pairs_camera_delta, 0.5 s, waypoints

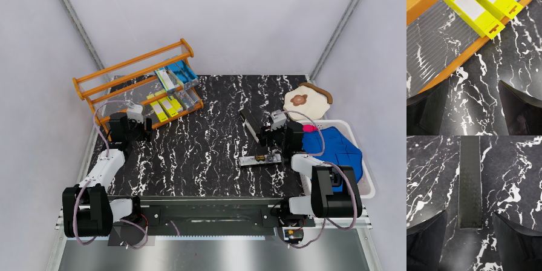R 271 -11 1002, -38 -50 78, 91 -35 21, 61. L -257 -30 972, 20 -46 87, 97 20 -13, 67. Camera 941, -2 -51 -86

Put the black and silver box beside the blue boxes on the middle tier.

R: position x=+0 y=-9 z=-2 rotation rx=+1.2 ry=+0.0 rz=+0.0 grip=-1 | L: position x=+3 y=+11 z=-14 rotation rx=+4.6 ry=+9.4 rz=+11.9 grip=+1
